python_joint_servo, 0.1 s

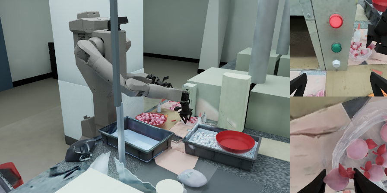R joints -55 6 82 46 46 18 64, 608 230 39, 12 9 -99, 24 96 12, 39. L joints -40 5 26 -128 14 23 19, 375 391 197, 93 -2 -36, -2 -100 1, 89. Camera 1346 -1466 909, -52 78 -34, 83 55 0
right.servo_j([-0.956, 0.109, 1.434, 0.806, 0.796, 0.313, 1.121])
right.gripper.move(0.039)
left.servo_j([-0.690, 0.090, 0.452, -2.242, 0.240, 0.403, 0.328])
left.gripper.move(0.089)

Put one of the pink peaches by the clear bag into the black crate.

right.servo_j([-0.965, 0.092, 1.423, 0.844, 0.788, 0.303, 1.140])
right.gripper.move(0.032)
